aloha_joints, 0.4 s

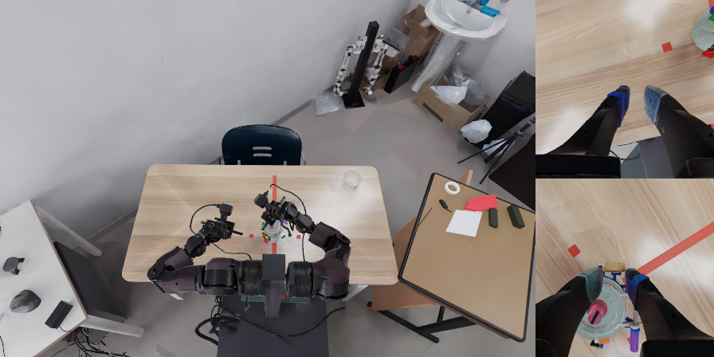R joints 46 17 -64 82 41 4 -50, 342 41 144, 33 42 -85, 85 -52 7, 20. L joints -15 -65 29 120 -60 23 61, 259 194 185, 40 -11 -91, -27 -96 0, 13. Camera -195 22 1337, 51 1 -86, 2 -100 0
[-0.262, -1.139, 0.504, 2.097, -1.044, 0.403, 1.069, 0.15, 0.801, 0.294, -1.124, 1.424, 0.721, 0.074, -0.871, 0.22]

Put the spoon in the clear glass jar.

[-0.262, -1.139, 0.504, 2.097, -1.044, 0.403, 1.069, 0.15, 0.763, 0.339, -1.101, 1.414, 0.749, 0.122, -0.793, 0.16]
